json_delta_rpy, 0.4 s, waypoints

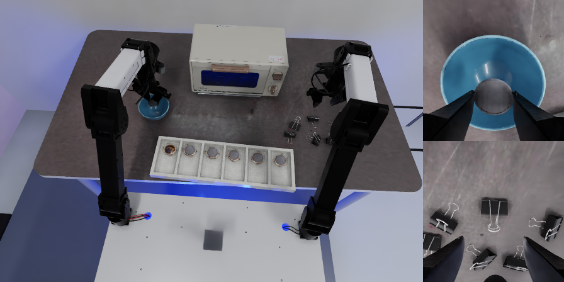R 432 -377 105, 1 0 -100, 17 -99 0, 58. L 414 259 89, 1 0 -100, -43 -90 0, 38. Camera -175 11 857, 49 2 -87, 6 -100 2

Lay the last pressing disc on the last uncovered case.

{"right": {"position": {"x": 0.2, "y": -0.3, "z": 0.1}, "grip": 0.67}, "left": {"position": {"x": -138.5, "y": -69.6, "z": 5.3}, "rotation": {"roll": 0.1, "pitch": 0.1, "yaw": 0.1}, "grip": 0.29}}
